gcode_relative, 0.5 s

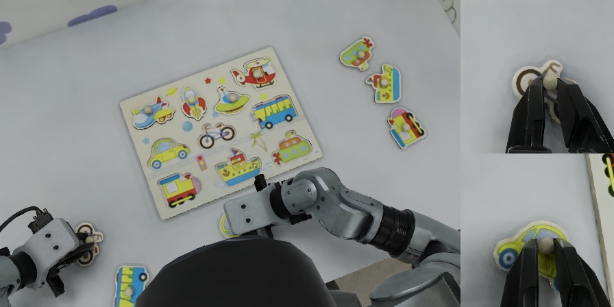R 159 -23 16, 1 68 -74, 100 -2 0, 12. L 207 219 18, 19 -59 -79, -95 -30 -1, 12. Camera 107 3 712, 23 -8 -97, -32 -95 0

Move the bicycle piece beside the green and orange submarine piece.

T1 G91 G1 X0.5 Y-0.4 Z23.9 A-0.1 B0.0 C0.0 S0.0
T2 G91 G1 X0.2 Y0.2 Z23.3 A0.0 B0.1 C0.1 S0.0
